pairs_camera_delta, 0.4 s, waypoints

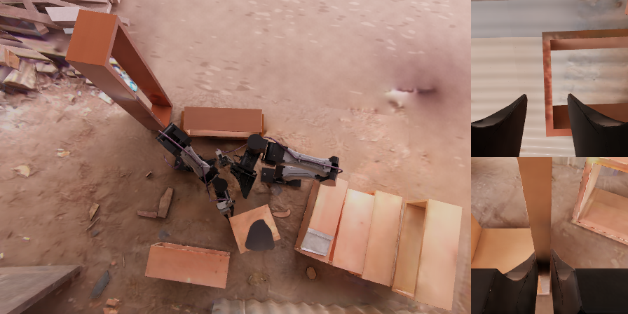R -19 293 1179, 32 94 -8, -94 31 -9, 11. L 33 135 941, -42 88 -21, 2 24 97, 43. Camera 1340, 0 -23 -97

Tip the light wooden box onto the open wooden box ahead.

R: position x=-9 y=-7 z=-10 rotation rx=-1.9 ry=+4.1 rz=+14.4 grip=-11 | L: position x=+0 y=+0 z=+0 rotation rx=+0.0 ry=+0.1 rz=+0.0 grip=+1
